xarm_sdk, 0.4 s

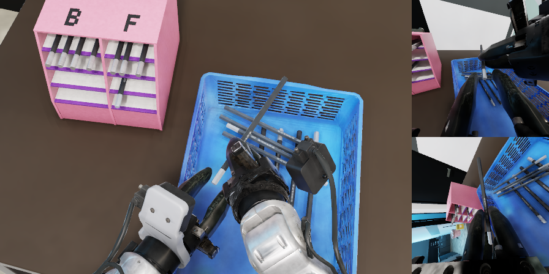R 351 41 155, 75 40 -52, -15 -67 -73, 7. L 305 58 147, 95 -30 -12, -28 -94 18, 23. Camera 77 0 730, 43 14 -89, 30 -95 0
right.set_servo_cartesian([351.2, 41.3, 154.8, -125.4, -26.2, -44.7])
right.set_gripper_position(83)
left.set_servo_cartesian([304.9, 58.5, 147.0, 124.6, -77.7, 38.3])
left.set_gripper_position(275)

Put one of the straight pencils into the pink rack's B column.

right.set_servo_cartesian([351.1, 40.9, 154.5, -125.4, -26.2, -44.8])
right.set_gripper_position(0)
left.set_servo_cartesian([307.6, 58.7, 148.2, 123.7, -77.4, 39.5])
left.set_gripper_position(0)
